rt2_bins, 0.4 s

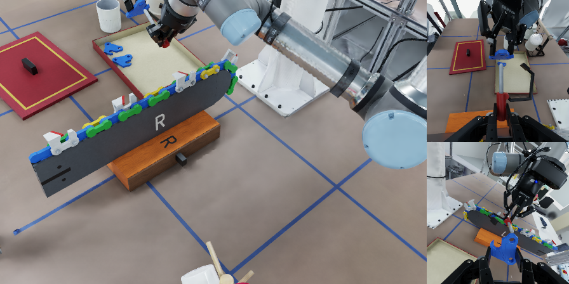R 401 -241 301, 15 80 -58, 88 16 44, 53. L 414 -106 280, -3 -50 -87, -100 6 0, 20. Camera 936 621 904, -47 -46 -75, -75 66 7

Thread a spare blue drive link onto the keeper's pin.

0 129 136 127 128 128 128 217 128 128 128 128 128 128 254
